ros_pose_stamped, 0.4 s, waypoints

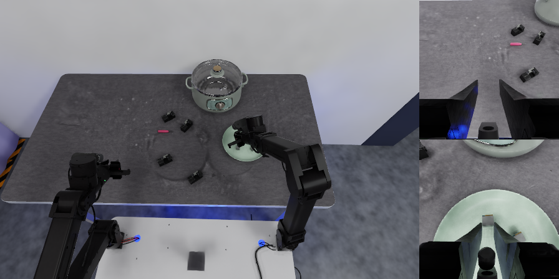R 426 -165 47, 57 29 -77, 46 -89 1, 17. L 226 302 187, 77 0 -64, 0 -100 0, 32. Camera -122 -44 926, 52 1 -86, 1 -100 -1
right_pose: {position: {x: 0.4262, y: -0.1648, z: 0.0475}, orientation: {x: -0.914, y: -0.223, z: -0.331, w: 0.076}}
right_gripper: {position: 0.0165}
left_pose: {position: {x: 0.2263, y: 0.3024, z: 0.1874}, orientation: {x: 0.905, y: -0.001, z: 0.426, w: 0.000}}
left_gripper: {position: 0.0316}

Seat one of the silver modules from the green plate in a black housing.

right_pose: {position: {x: 0.3924, y: -0.1195, z: 0.0747}, orientation: {x: -0.915, y: -0.222, z: -0.329, w: 0.077}}
right_gripper: {position: 0.0027}
left_pose: {position: {x: 0.2263, y: 0.3031, z: 0.1877}, orientation: {x: 0.905, y: 0.000, z: 0.426, w: 0.000}}
left_gripper: {position: 0.0321}
